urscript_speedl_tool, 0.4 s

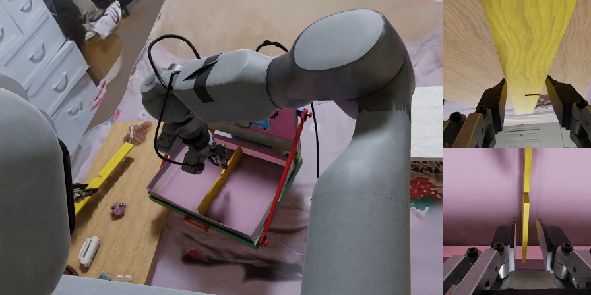R -151 674 542, 12 97 22, -86 -1 51, 23. L -582 762 592, 33 71 62, -88 -1 48, 38. Camera 860, -16 74 66, 98 22 0

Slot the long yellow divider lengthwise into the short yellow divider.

speedl(in_tool([0.000, 0.000, 0.000, 0.00, 0.00, 0.00]), a=5) # right
rq_move(195) # right
speedl(in_tool([-0.001, 0.000, 0.000, 0.00, 0.00, 0.00]), a=5) # left
rq_move(255) # left
